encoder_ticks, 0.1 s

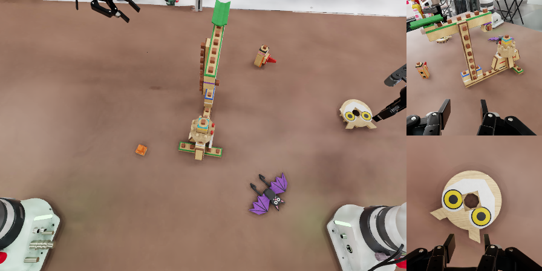R joints -5 -4 -16 -155 0 151 -55, 381 -660 96, -1 2 -100, 58 -82 -2, 46. L joints 19 47 -43 -76 -26 98 120, 615 222 276, -40 -75 -52, -82 55 -16, 46. Camera 5 1 790, 37 -2 -93, 2 -100 3
1991,2006,1866,281,2050,3760,1421,46,2268,2587,1563,1186,1747,3160,3410,46

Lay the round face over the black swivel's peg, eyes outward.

1982,2021,1851,256,2037,3807,1369,46,2268,2587,1563,1186,1747,3160,3410,46
